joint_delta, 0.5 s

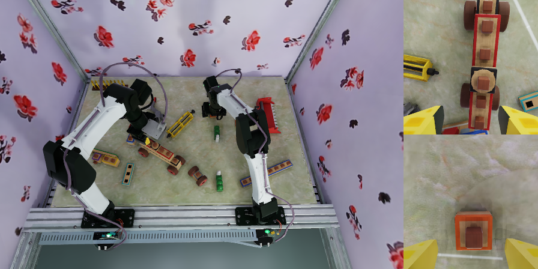R joints 21 134 112 -53 3 15, 481 -131 29, 24 3 -97, 10 -100 -1, 57. L joints -24 100 96 -82 15 95, 282 131 176, -6 -25 -97, -87 48 -7, 47. Camera -121 -44 912, 48 -3 -88, -2 -100 2

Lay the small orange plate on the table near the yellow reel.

R496510488528498495499 L539551553461462303531
